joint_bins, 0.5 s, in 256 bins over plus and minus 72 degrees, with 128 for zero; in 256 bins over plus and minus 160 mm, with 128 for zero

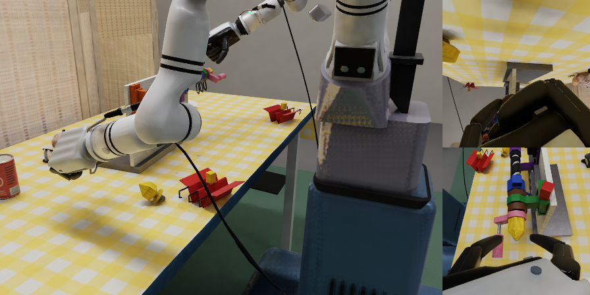R joints 44 -48 24 -113 158 -28 172, 435 -189 223, -7 71 -70, 100 2 -9, 37, tips -7 71 134, -6 129 141, -14 89 85, -32 88 81, -51 93 79. L joints -48 -82 26 -66 57 64 -57, 462 305 95, 16 -87 -48, 98 19 -2, 33, tips 14 68 134, 15 123 141, 20 86 84, 37 87 77, 55 94 72. Camera -49 878 391, 36 -86 -35, -92 -39 0

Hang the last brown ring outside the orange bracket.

128 128 128 128 128 128 128 104 128 128 128 128 128 128 128 128 128 128 128 128 128 128 128 138 118 124 144 145 142 93 0 128 128 128 128 128 128 128 128 128 128 128 128 128 128 128
